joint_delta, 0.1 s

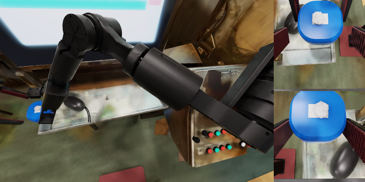R joints -19 96 67 -38 58 71 -48, 488 217 121, 0 58 -82, 100 0 0, 73. L joints 43 45 -62 -86 -94 77 45, 490 262 149, -1 -57 -82, -100 0 2, 84. Camera 293 -39 544, 47 -18 -86, -19 -98 10

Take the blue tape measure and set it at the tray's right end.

R500500500500500500500485 L485472478502475536505502
